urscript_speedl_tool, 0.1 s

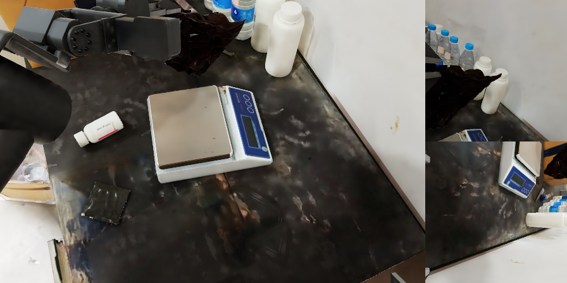R 319 607 134, -28 57 77, 94 -1 35, 107. L -69 427 472, 55 48 69, -1 83 -56, 10. Camera 742, 0 87 49, 100 0 0

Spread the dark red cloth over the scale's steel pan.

speedl(in_tool([0.000, 0.000, 0.000, 0.00, 0.00, 0.00]), a=5) # right
rq_move(0) # right
speedl(in_tool([-0.073, 0.007, 0.101, 0.00, 0.00, 0.00]), a=5) # left
rq_move(255) # left
